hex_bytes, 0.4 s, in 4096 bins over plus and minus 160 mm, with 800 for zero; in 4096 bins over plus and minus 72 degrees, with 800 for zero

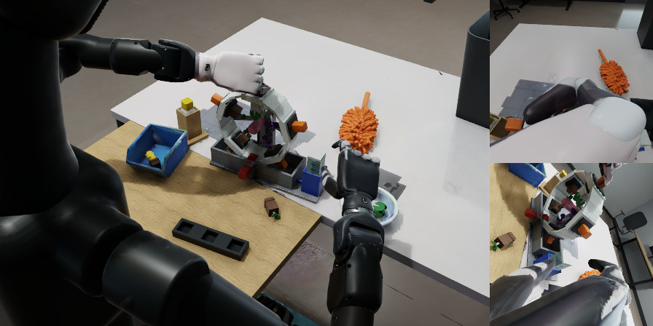R 158 627 735, -41 34 85, 42 -75 51, 40, tips -14 85 168, -12 137 176, -20 99 121, -39 101 117, -57 106 111. L 19 578 936, 38 58 72, 87 2 -48, 19, tips 8 102 163, 7 144 175, 24 114 117, 31 107 108, 55 106 110. Camera 834, -1 65 76, 100 2 0

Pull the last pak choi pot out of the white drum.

8008008008008008007308008008008008008008008008008008008008008008009BA81D6BB7FB7FE802FFF800800800800800800800800800800800800800800800
